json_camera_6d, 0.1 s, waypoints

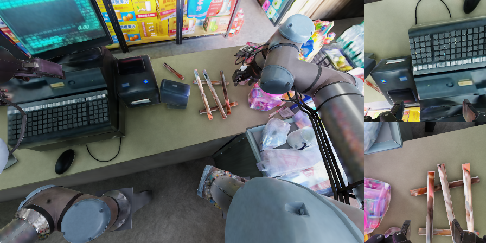R 275 -175 679, -6 19 98, -100 3 -7, 63. L -369 -123 403, -6 -10 99, -100 6 -6, 87. Camera 761, 4 -39 -92
{"right": {"position": [0.275, -0.175, 0.679], "rotation": [0.046, 0.980, -0.191, -0.997, 0.034, -0.067], "gripper": 0.063}, "left": {"position": [-0.369, -0.123, 0.403], "rotation": [0.051, 0.993, 0.106, -0.997, 0.057, -0.059], "gripper": 0.087}}

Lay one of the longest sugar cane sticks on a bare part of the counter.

{"right": {"position": [0.261, -0.184, 0.796], "rotation": [0.044, 0.947, -0.318, -0.998, 0.025, -0.062], "gripper": 0.046}, "left": {"position": [-0.369, -0.123, 0.403], "rotation": [0.051, 0.993, 0.106, -0.997, 0.057, -0.059], "gripper": 0.087}}
